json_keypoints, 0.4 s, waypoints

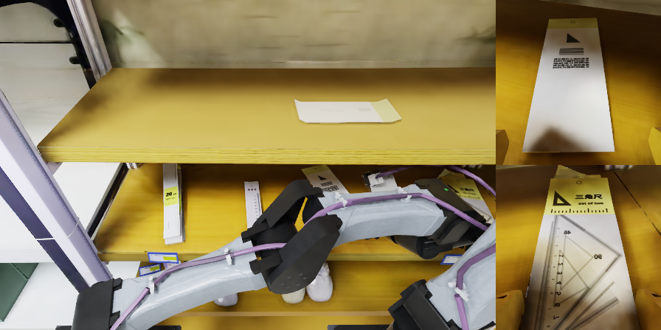R 213 -476 32, 86 -17 -48, -19 -98 -1, 73. L 270 -232 34, 83 26 -50, 30 -96 -1, 92. Camera -155 6 526, 76 1 -65, 0 -100 -1
{"right": {"points": [109.4, -455.6, 89.5, 222.1, -429.9, 32.8, 204.0, -521.2, 31.9]}, "left": {"points": [170.4, -263.6, 94.0, 286.2, -286.0, 33.5, 253.0, -178.6, 34.6]}}

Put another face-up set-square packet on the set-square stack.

{"right": {"points": [109.4, -455.6, 89.4, 221.5, -432.9, 32.8, 204.6, -518.2, 31.9]}, "left": {"points": [169.6, -263.7, 92.3, 285.1, -286.0, 31.1, 251.5, -178.1, 32.6]}}
